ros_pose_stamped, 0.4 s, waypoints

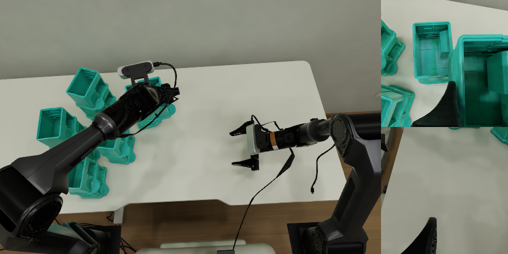R 278 -113 91, 0 86 -51, 100 0 0, 98. L 392 140 253, 56 7 -82, 20 -98 6, 69. Camera 25 8 852, 40 3 -91, -1 -100 -4
right_pose: {position: {x: 0.2779, y: -0.1129, z: 0.0912}, orientation: {x: -0.616, y: -0.615, z: -0.350, w: 0.347}}
right_gripper: {position: 0.0984}
left_pose: {position: {x: 0.3921, y: 0.1405, z: 0.2527}, orientation: {x: -0.949, y: -0.106, z: -0.297, w: 0.004}}
left_gripper: {position: 0.0687}

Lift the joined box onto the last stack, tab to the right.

right_pose: {position: {x: 0.2774, y: -0.1129, z: 0.0921}, orientation: {x: -0.616, y: -0.615, z: -0.349, w: 0.348}}
right_gripper: {position: 0.0992}
left_pose: {position: {x: 0.4387, y: 0.1977, z: 0.2515}, orientation: {x: -0.958, y: -0.133, z: -0.251, w: 0.039}}
left_gripper: {position: 0.0663}
